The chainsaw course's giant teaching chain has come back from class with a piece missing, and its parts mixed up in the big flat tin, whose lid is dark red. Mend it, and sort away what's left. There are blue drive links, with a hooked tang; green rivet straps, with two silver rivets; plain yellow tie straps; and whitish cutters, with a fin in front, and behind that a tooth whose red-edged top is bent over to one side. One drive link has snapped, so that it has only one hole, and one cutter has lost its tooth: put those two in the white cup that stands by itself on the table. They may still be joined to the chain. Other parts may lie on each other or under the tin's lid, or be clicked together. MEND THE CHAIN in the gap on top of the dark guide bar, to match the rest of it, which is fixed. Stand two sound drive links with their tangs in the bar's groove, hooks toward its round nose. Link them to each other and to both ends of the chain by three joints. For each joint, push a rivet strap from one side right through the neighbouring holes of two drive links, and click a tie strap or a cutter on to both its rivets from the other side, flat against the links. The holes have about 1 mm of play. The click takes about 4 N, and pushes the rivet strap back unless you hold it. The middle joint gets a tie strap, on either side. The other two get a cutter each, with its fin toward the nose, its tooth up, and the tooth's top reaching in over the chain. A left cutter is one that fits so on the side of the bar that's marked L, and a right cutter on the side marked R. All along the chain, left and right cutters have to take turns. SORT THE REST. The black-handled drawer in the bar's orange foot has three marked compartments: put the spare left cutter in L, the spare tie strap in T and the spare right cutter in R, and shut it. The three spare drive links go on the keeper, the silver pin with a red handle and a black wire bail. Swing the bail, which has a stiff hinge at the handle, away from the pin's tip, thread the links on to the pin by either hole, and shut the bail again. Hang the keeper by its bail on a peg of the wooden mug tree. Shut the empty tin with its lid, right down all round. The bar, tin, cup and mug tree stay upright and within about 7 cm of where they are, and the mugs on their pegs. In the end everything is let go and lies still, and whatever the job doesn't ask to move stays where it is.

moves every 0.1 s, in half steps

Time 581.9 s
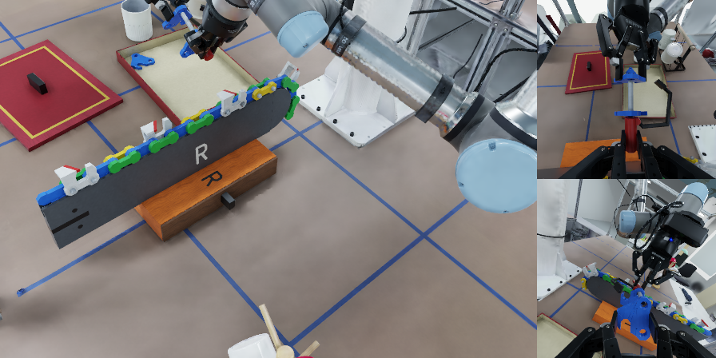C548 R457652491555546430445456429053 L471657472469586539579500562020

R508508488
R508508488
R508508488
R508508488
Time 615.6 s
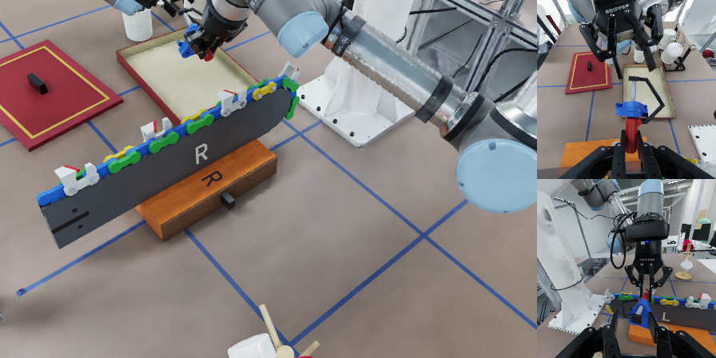C548 R459644491576542450441513420053 L471657472469586539579500562021

R474488517
R477490514
R482488511
R486486507
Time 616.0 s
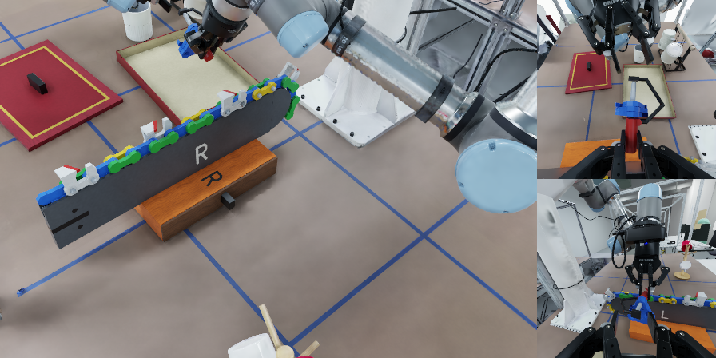C548 R457643493576543450441513420053 L471657472469586539579500562021

R490484505
R493482502
R495482503
R497482503
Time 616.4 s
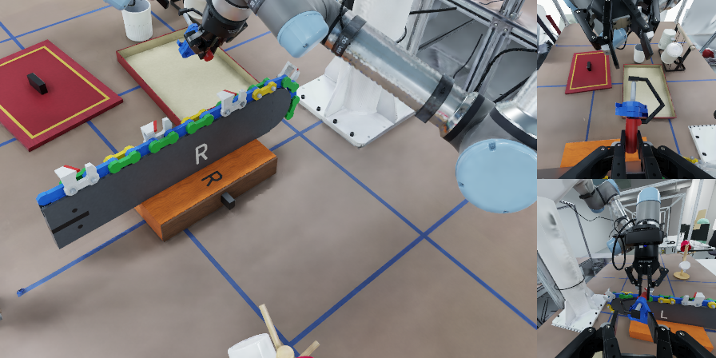C548 R456641493576543450441513421053 L471657472469586539579500562021

R497484503
R499484502
R499486502
R497488500
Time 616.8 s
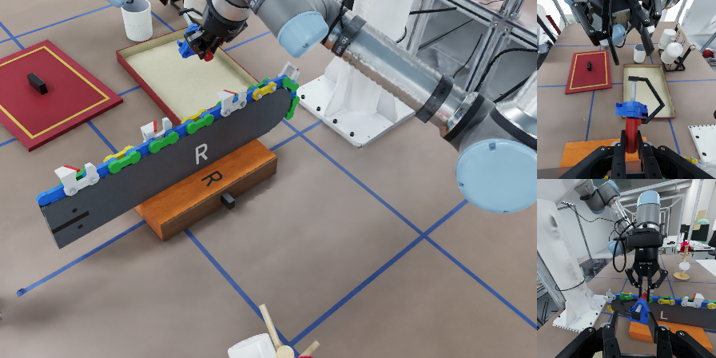C548 R456639494576543450441513421053 L471657472469586539579500562021

R497488500
R497490500
R499490502
R499490502
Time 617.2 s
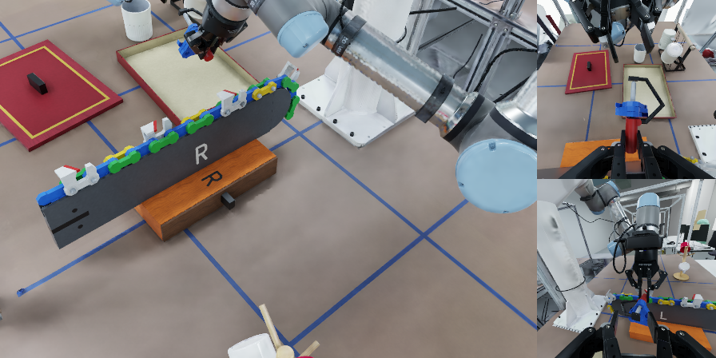C548 R455638494576543450441513421053 L471657472469586539579500562021

R499490502
R499490502
R499490502
R499492502
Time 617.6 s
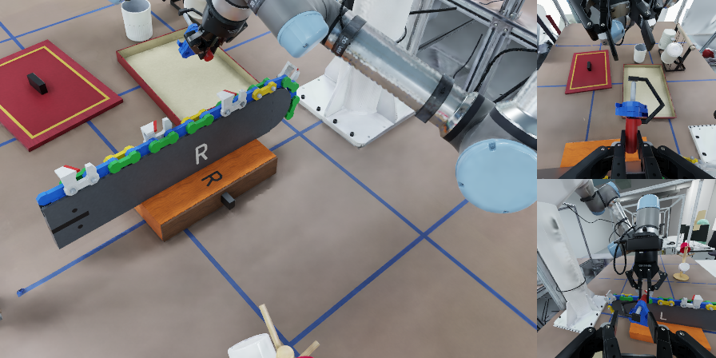C548 R455637494576543450441513421053 L471657472469586539579500562021

R499492502500498500492
R499492502500498500492
R499492502500500500492
R497494500
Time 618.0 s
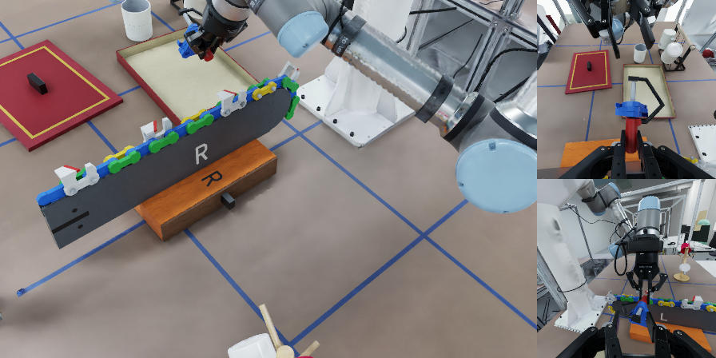C548 R455636494576543451441513420048 L471657472469586539579500562021

R497496500
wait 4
R496502499
R486506495499504504500
R468516491499508510500
R445528487500516516500
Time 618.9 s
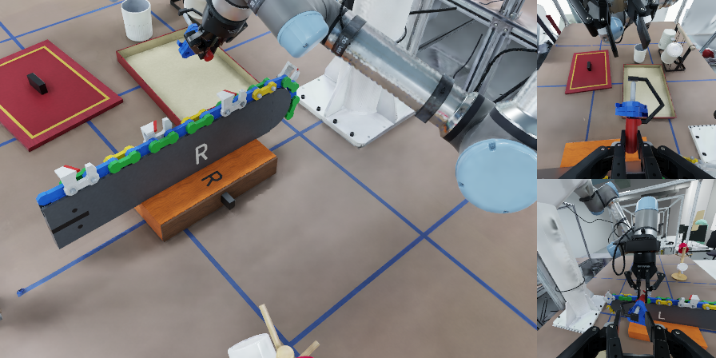C548 R454636494575543450440512421045 L471657472469586539579500562021

R424542484500520521500
R400556484502524528500
R378572491504528535500
R360586500507528541500
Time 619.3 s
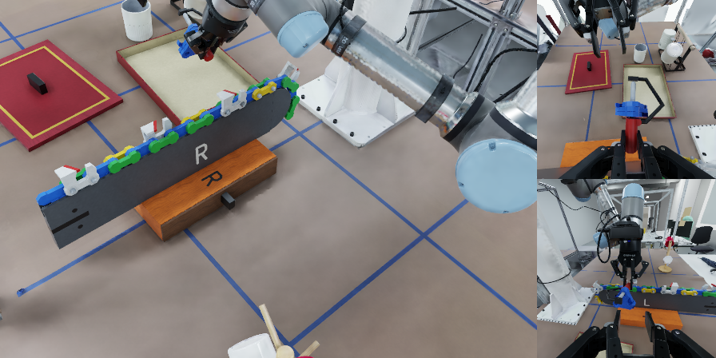C548 R444641492566550444432507427045 L471657472469586539579500562021

R347598515510528546500
R341606531515524547500
R341608545517520547500
R349606557520516544500
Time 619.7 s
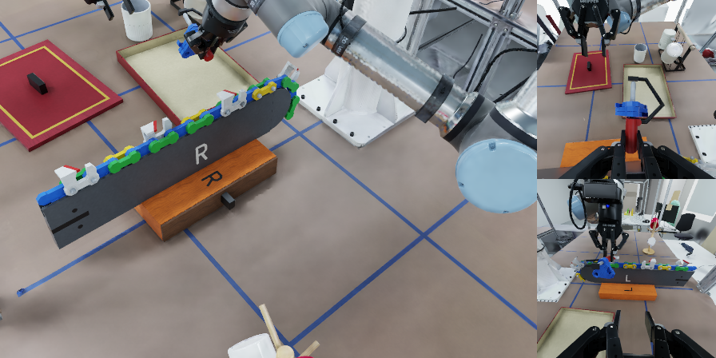C548 R426653493548563439424496435045 L471657472469586539579500562021

R365596563520512538500
R389582560518510531500
R418560548514506523500
R447540533511504515500
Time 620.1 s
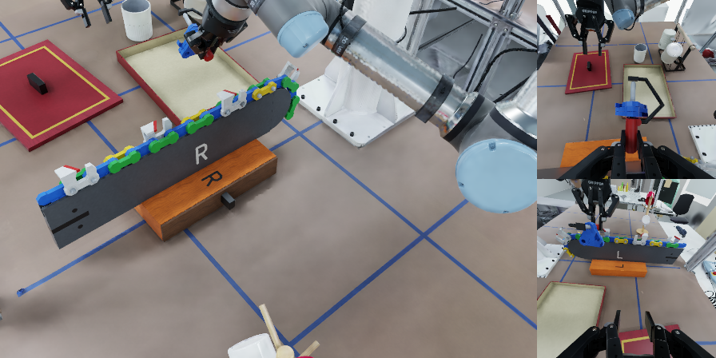C548 R409665501533575443421489439045 L471657472469586539579500562021

R470522519506502508500
R485512511
R493506505
R497504503
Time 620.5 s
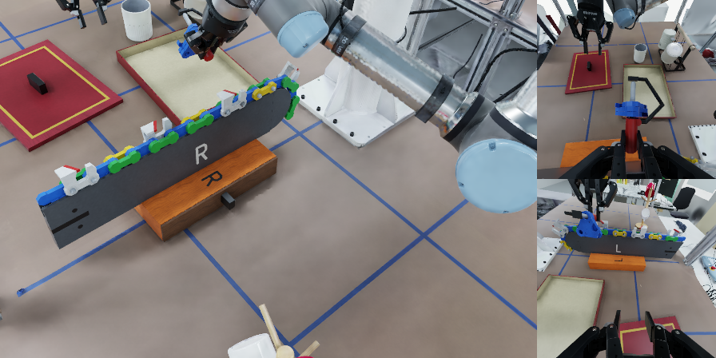C548 R407667503531577444421488439045 L471657472469586539579500562021

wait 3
R493506496502500501500
R471524491506502508500
R439548481512502516500
R402578476521504524500
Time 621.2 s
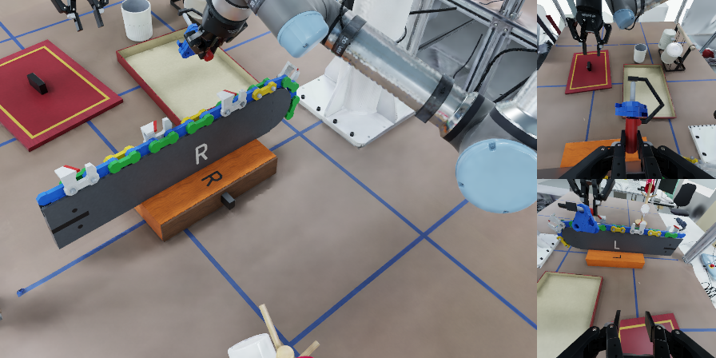C548 R403669502528579446421487440045 L471657472469586539579500562021

R368606475531502532500
R342630487539500537500
R326646505550498541500
R322650528558492540500
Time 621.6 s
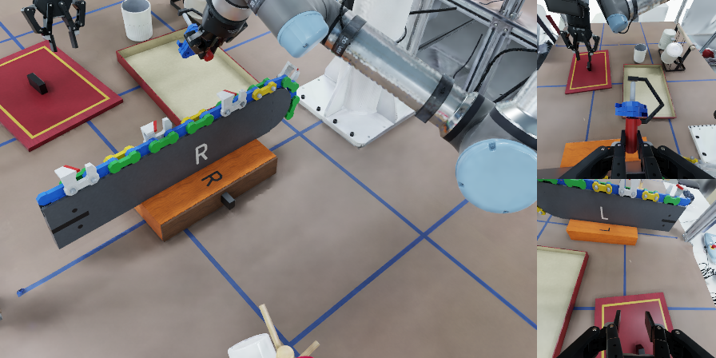C548 R388682500517588456423484438045 L471657472469586539579500562021

R329644550563488537500
R346630567566486531500
R371610576564484524500
R399586574556484517500
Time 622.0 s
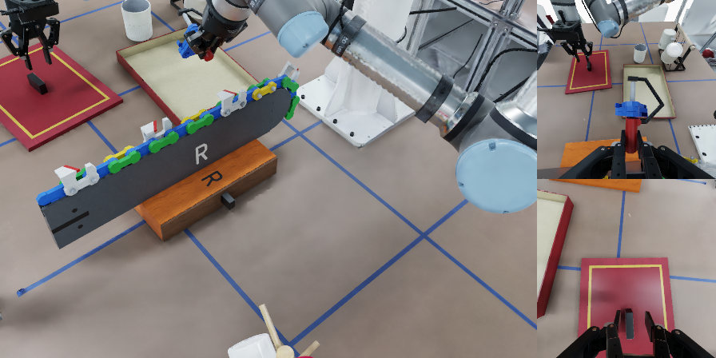C548 R365700507503599484428491431045 L471657472469586539579500562021

R431560561543488511500
R459538541529490507500
R479520524517494502500
R489510512508496499500
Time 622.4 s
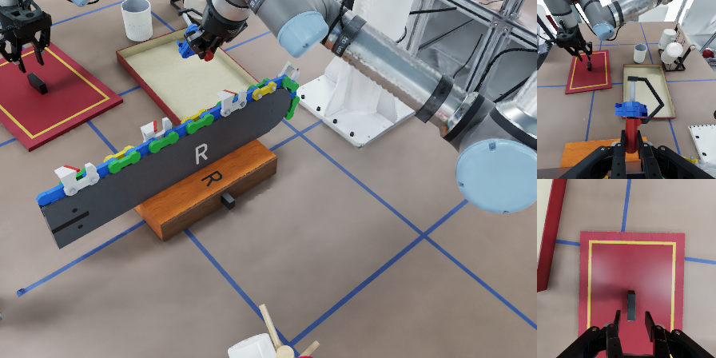C548 R359706513500600499432499427045 L471657472469586539579500562021

R496506505
hold
hold
hold
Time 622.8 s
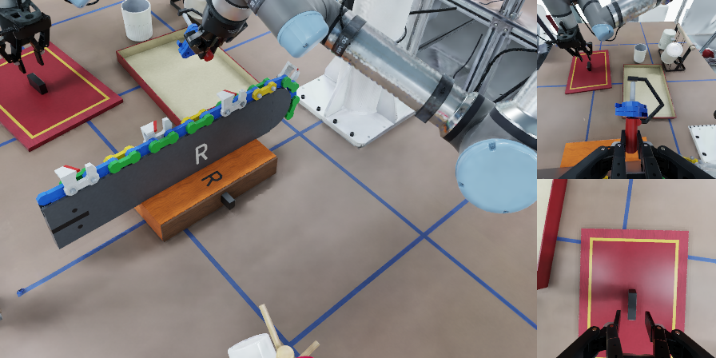C548 R358707514500600500432500426045 L471657472469586539579500562021

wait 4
L498500496498502499490
L494498479492504501490
L490494454482510503490
L483488422469514505490
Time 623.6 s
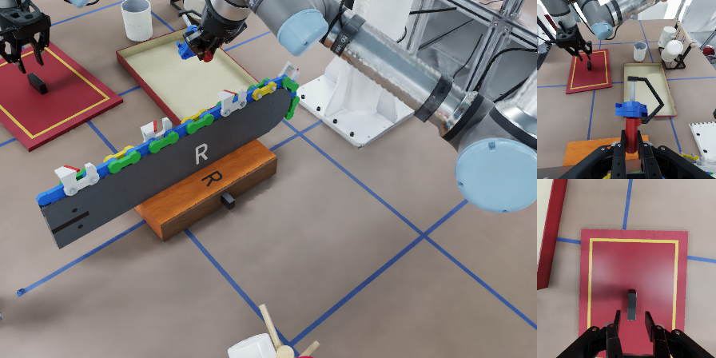C548 R358707514501600500432500427045 L470657470469588537580502560021

L481480391456520504490
L484470364446526504490
L490462340439530500490
L501454323435534496490
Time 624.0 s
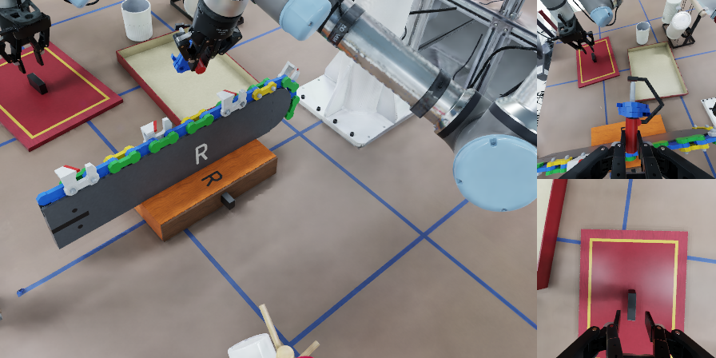C548 R358706513501600500432500427045 L468654455471593522585515550021

L513448312433538492490
L525442310432540486490
L536436316435540483490
L542436330441538480490
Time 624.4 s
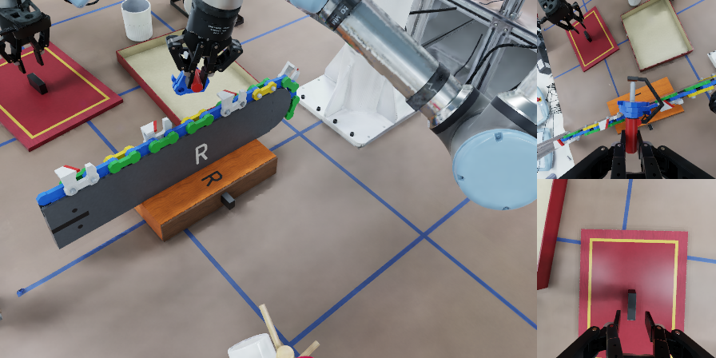C548 R358706513500600500432500427045 L470648432477597499593523530021

L546438349449534479490
L542446375459530480490
L535458408470522482490
L523470440481514489490
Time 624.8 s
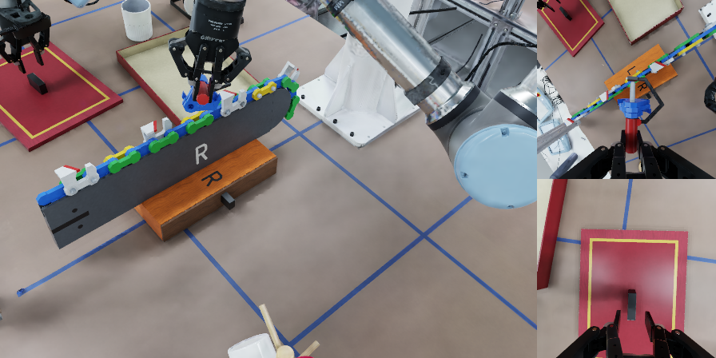C548 R358706513500600500432500427045 L475642417483597484597519514021

L515482465488508492490
L509490481494504495490
L504494490
L502496494
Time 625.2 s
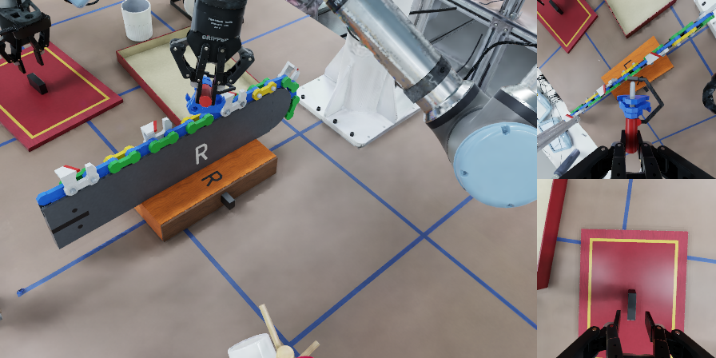C548 R358706513500600500432500427045 L477640414485597481598517511021

L501496496
hold
hold
hold
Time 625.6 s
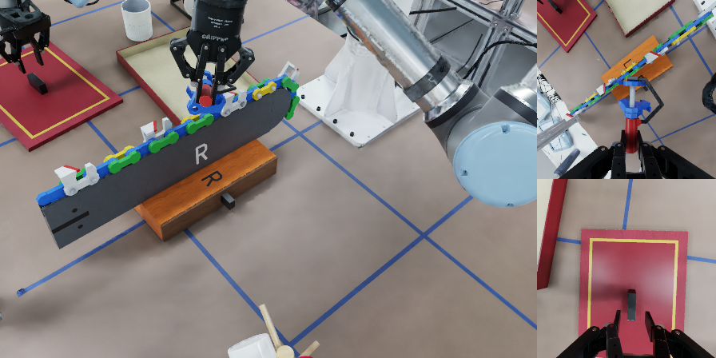C548 R358706513500600500432500427045 L477640413486597480598517511021

hold
hold
hold
L498504499
L496510486494504498490
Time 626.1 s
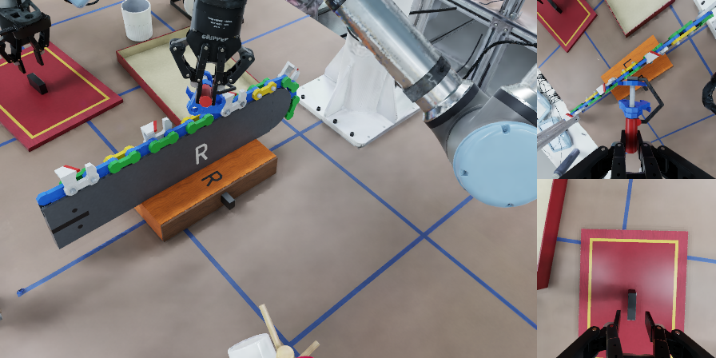C548 R358706514500600500432500427045 L477640413486597480598516511021

L491518468490508494490
L486530443481516486490
L483540419473522479490
L483548395467528471490
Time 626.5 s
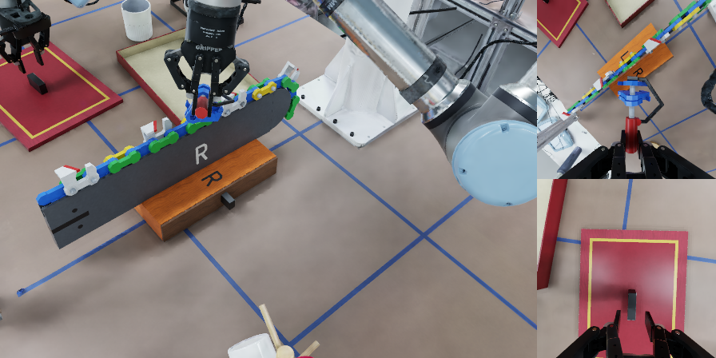C548 R358706514500600500432500427045 L475642409488596476599513506021

L484554375462534462490
L489558355457540452490
L493558340455544442490
L501556328454548434490
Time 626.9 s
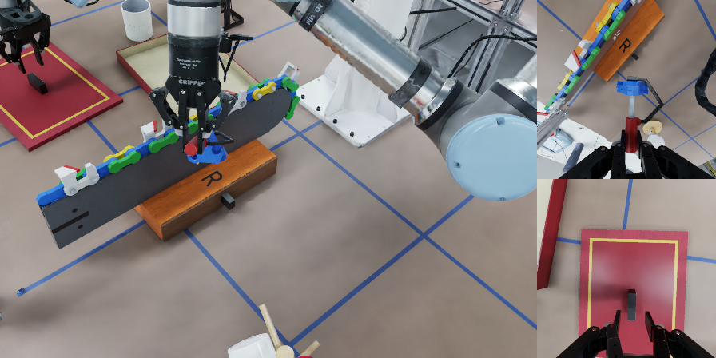C548 R358706514500600500432500427045 L474650391502591459599493488021

L508552321457550425490
L516544317458552418490
L523536316461552411490
L531526318465550403490
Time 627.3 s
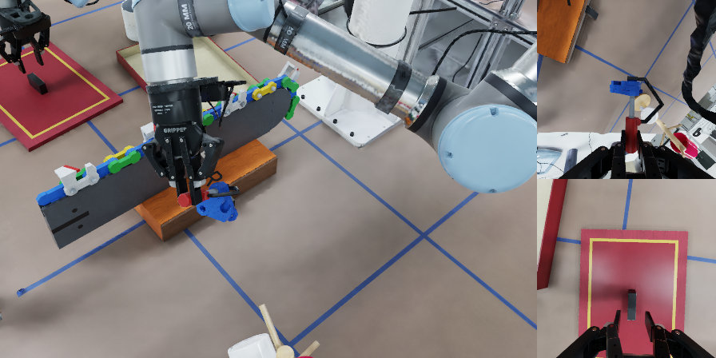C548 R358706514500600500432500427045 L475656369519578441587458472021

L536516325469548399490
L540506333474544395490
L542498343480540395490
L541490355484536396490
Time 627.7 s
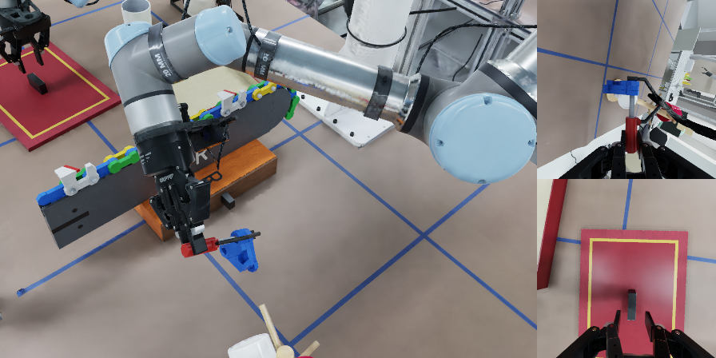C548 R358706514500600500432500427045 L480658348536559427555424465021

L539484370489530400490
L537482384492526408490
L533480401496520417490
L527480417496516428490
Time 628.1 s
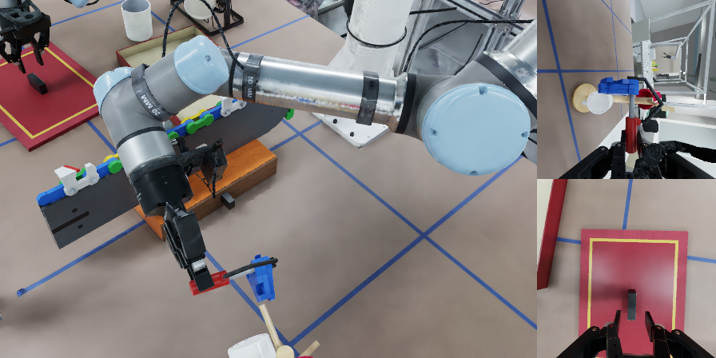C548 R358706514500600500432500427045 L484656334547539421517408464021

L522482435499512441490
L517486453500508457490
L509490471500506473490
L504494483500504484490
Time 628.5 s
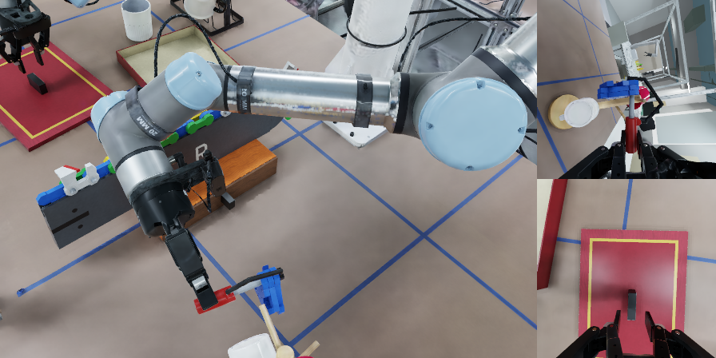C548 R358706514500600500432500427045 L486654328550529419497407464021

L502496491499502492490
L501498496
hold
hold
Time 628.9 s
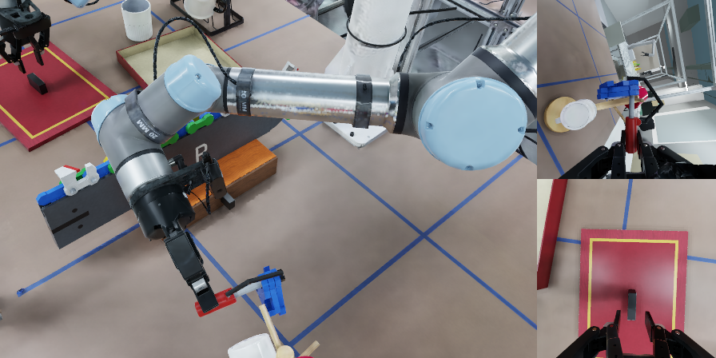C548 R358706514500600500432500427045 L487654327551528418494407465021

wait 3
L507506492500496503490
L512510484500490503490
L514512481499488504490
L517516475497490503490
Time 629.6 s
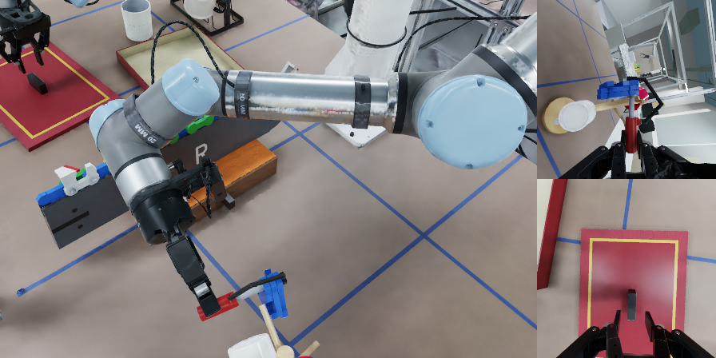C548 R358706514500600500432500427045 L488655325553528420496407465021

L517516475499492502490
L517518475499494502490
L516516479
L516516479
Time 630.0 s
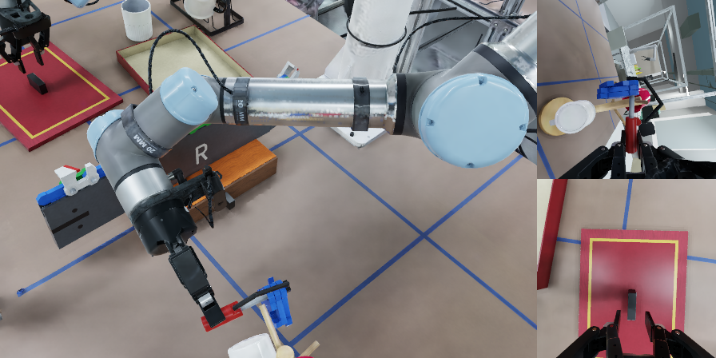C548 R358706514500600500432500427045 L489656323555528421497406465021

L516516479
L516516479
L514516481
L513516482
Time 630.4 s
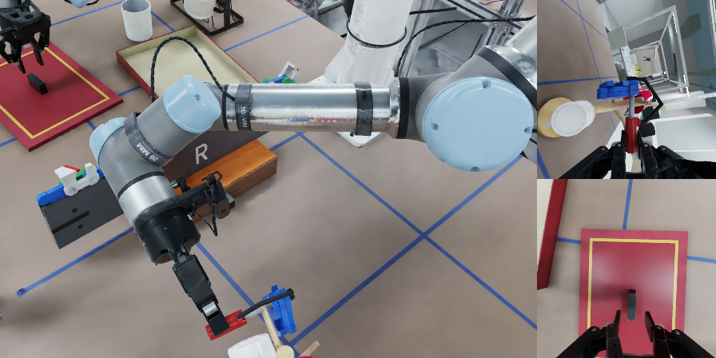C548 R358706514500600500432500427045 L491658320555528421497406465020

L512512486
L511512488
L511512488
L509512489
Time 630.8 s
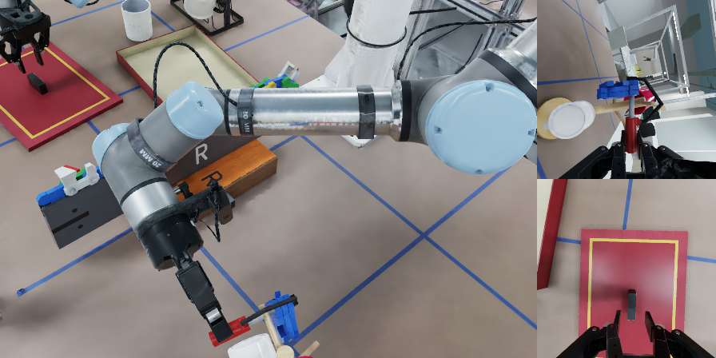C548 R358706514500600500432500427045 L492659319555527421497406465020

L508512491
L508512491
L507510492
L507510492
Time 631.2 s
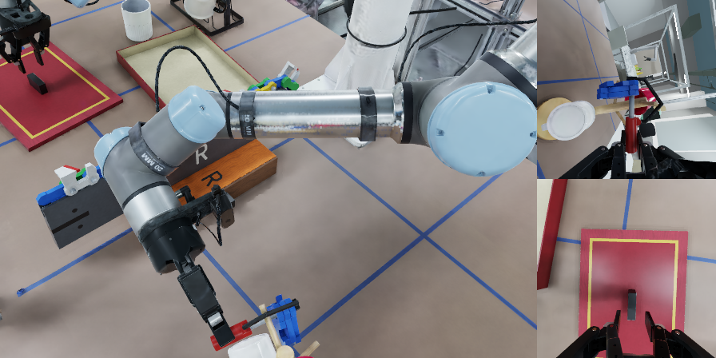C548 R358706514500600500432500427045 L492660318555528421497406465021

L507510492
L507510492
L507508492
L507508495
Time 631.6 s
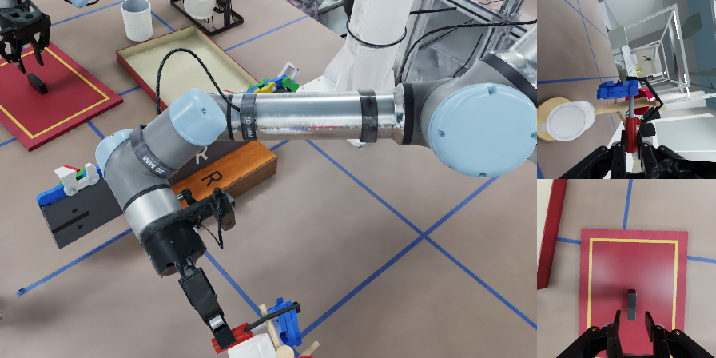C548 R358706514500600500432500427045 L493661318555528421497406465021

L507510495
L505510497
L504512498
L504512498
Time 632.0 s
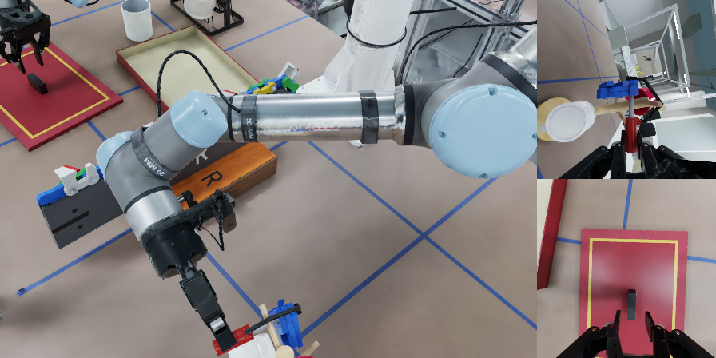C548 R358706514500600500432500427045 L493661317555528421497406465021

L506514500
L506514500
L504512501
L504510501
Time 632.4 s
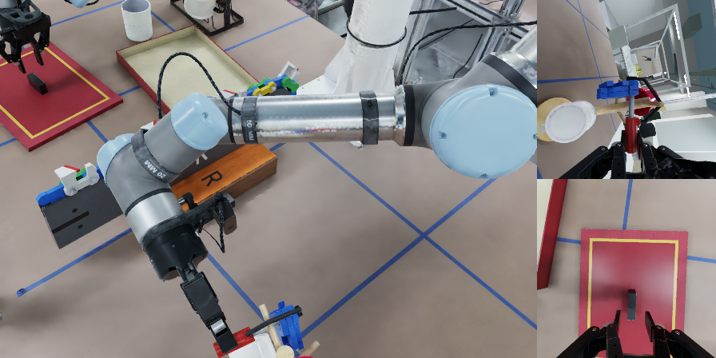C548 R358706514500600500432500427045 L493662317555528421498406466020

L503510503
L503508503
L503508503
L503508503
L502506501
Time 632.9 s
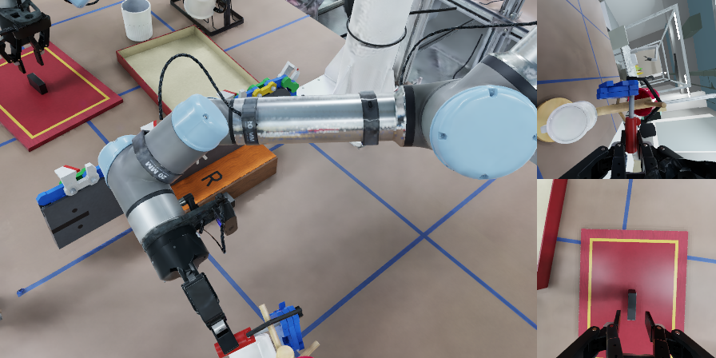C548 R358706514500600500432500427045 L494663317555528421497406465020

hold
hold
hold
hold
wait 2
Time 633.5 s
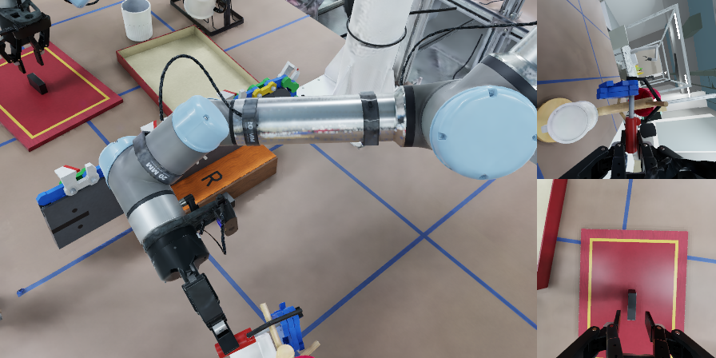C548 R358706514500600500432500427045 L494663317555528421497406465020

L500498500500498500524
L500498500500498500524
L500498500500498500524
L497496500500500500524
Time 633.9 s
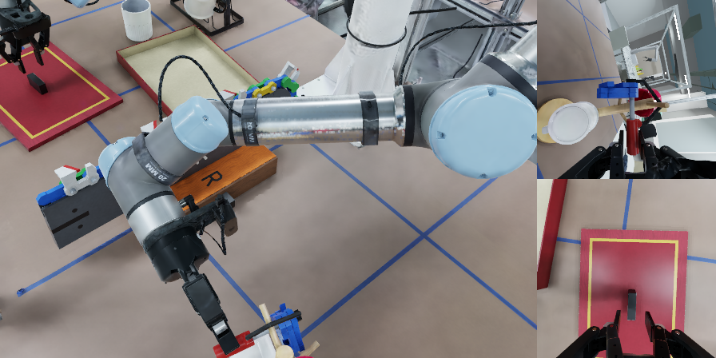C548 R358706514500600500432500427045 L494664317556528422498406465034

L497496500500500500518
L498496499
hold
hold
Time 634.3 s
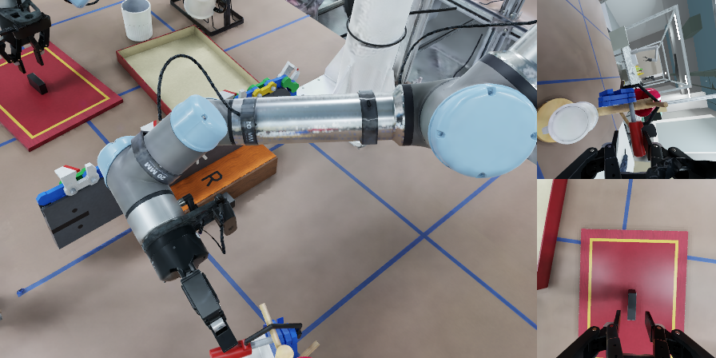C548 R358706514500600500432500427045 L494663317556528422498406465044

hold
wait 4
L494500510
L489498519
L485498527
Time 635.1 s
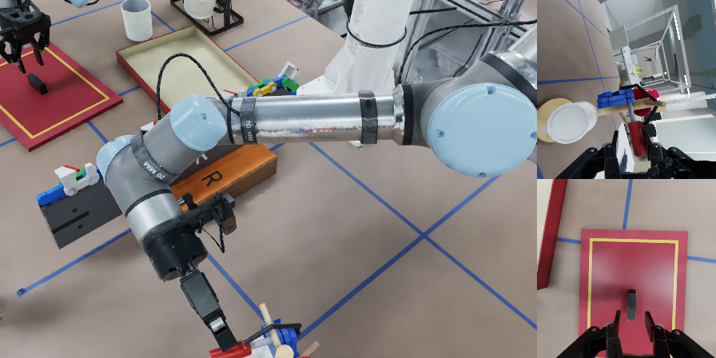C548 R358706514500600500432500427045 L494663317556528422498406465044

L481498531
L480500535
L481500534
L482500532
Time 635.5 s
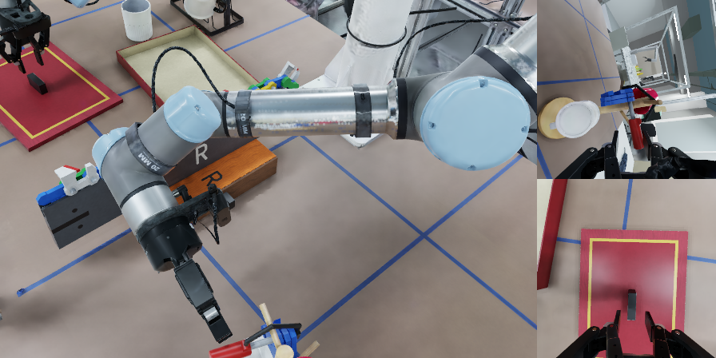C548 R358706513500600500432500427045 L491662321556527422498406465044

L484500531
L483500528
L486500525
L489500522
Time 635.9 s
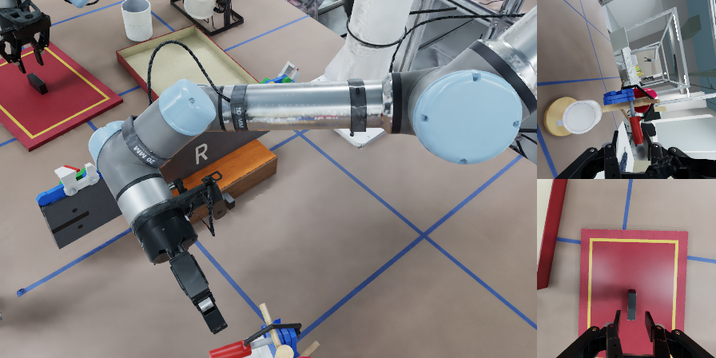C548 R358706513500600500432500427045 L489661323556527422498406465044

L490500521
L490502521
L491502519
L491502519
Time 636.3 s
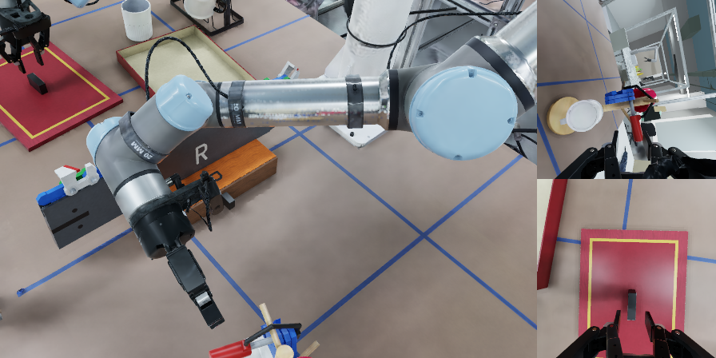C548 R358706513500600500432500427045 L488661325556527422498406465044

L493502518
L493502515
L493502515
L494502513
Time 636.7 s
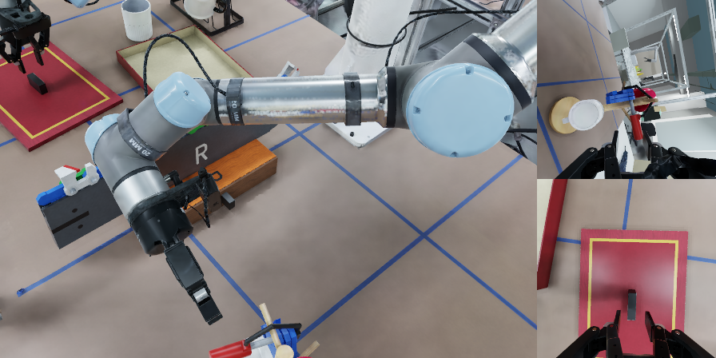C548 R358706513500600500432500427045 L487661326556527422498406465044

L494502513
L494502513
L494504513
L495504514
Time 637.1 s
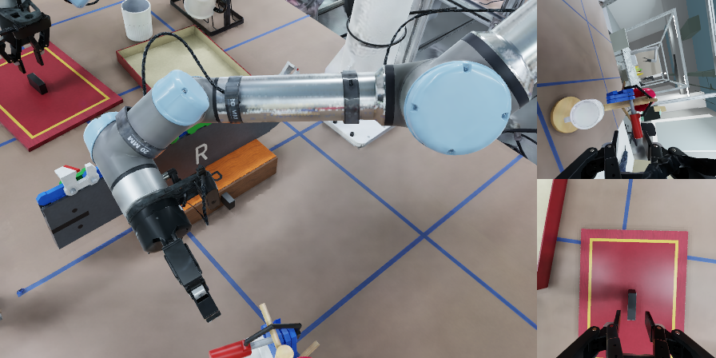C548 R358706513500600500432500427045 L487661327556527422498406465044

L495504514
L495502514
L494502513
L494502513
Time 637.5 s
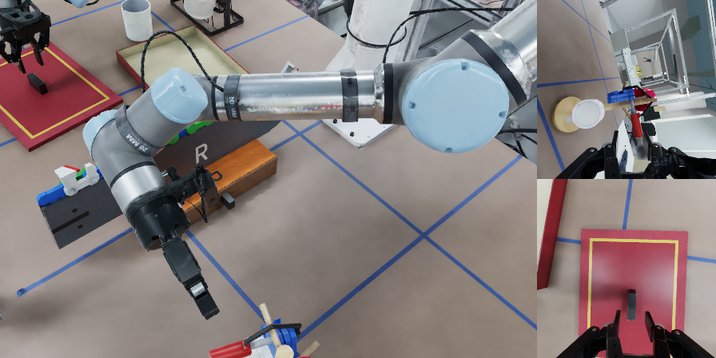C548 R358706513500600500432500427045 L486661328556527422498406465044

L495502512
L496504510
L498504509
L499504507
